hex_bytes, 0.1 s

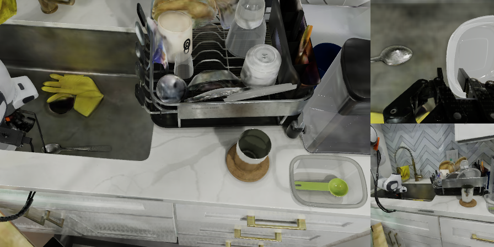R -500 880 427, -22 98 2, -96 -22 16, 31. Camera 963, 0 89 45, 100 -1 0

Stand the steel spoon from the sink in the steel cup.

7C17807EC8077FC957B4D
